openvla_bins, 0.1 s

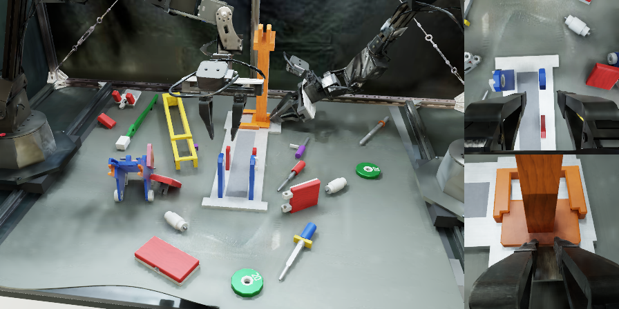R 107 -97 1152, -84 38 39, 13 -56 82, 11. L -18 -39 866, -4 97 25, -99 -7 14, 33. Camera 587, 0 -83 -56

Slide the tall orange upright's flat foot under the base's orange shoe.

126 128 128 128 128 128 40 128 128 128 128 128 128 129
